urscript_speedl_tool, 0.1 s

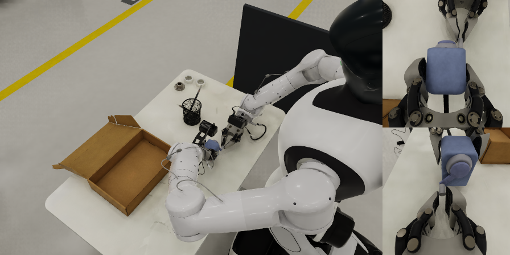R 136 1086 796, -57 26 -78, -81 0 59, 11. L 74 1059 757, 43 67 61, 82 -1 -57, 62. Camera 1126, 0 77 64, 100 0 0

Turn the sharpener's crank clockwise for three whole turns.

speedl(in_tool([0.074, -0.026, -0.019, 0.00, 0.00, 0.00]), a=5) # right
rq_move(236) # right
speedl(in_tool([0.000, 0.000, 0.000, 0.00, 0.00, 0.00]), a=5) # left
rq_move(212) # left
